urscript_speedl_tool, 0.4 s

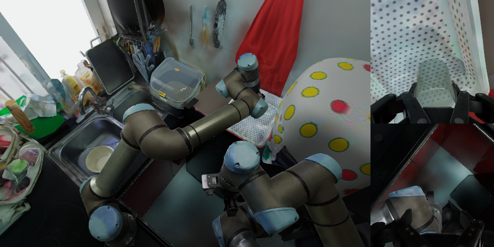R 120 732 197, 0 100 0, -4 0 100, 87. L 347 814 727, 37 91 21, -49 0 87, 63. Camera 1229, -2 82 57, 100 3 0

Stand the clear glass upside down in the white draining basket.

speedl(in_tool([0.000, 0.000, 0.000, 0.00, 0.00, 0.00]), a=5) # right
rq_move(1) # right
speedl(in_tool([-0.004, -0.003, -0.005, 0.00, -0.01, 0.00]), a=5) # left
rq_move(172) # left
